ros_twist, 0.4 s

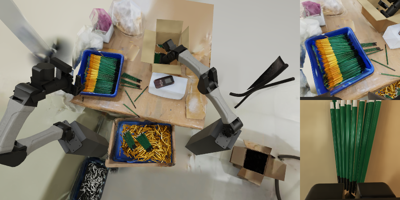R 433 -65 16, 11 54 -84, -13 -83 -55, 0. L 212 354 265, 63 -40 -66, -54 -84 0, 74. Camera -164 3 1000, 36 -1 -93, -2 -100 1

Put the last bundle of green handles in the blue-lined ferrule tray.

right_twist: {linear: {x: 0.027, y: -0.024, z: 0.003}, angular: {x: -0.13, y: -0.12, z: -0.10}}
right_gripper: {position: 0.000}
left_twist: {linear: {x: 0.000, y: 0.000, z: 0.000}, angular: {x: 0.00, y: 0.00, z: 0.00}}
left_gripper: {position: 0.074}
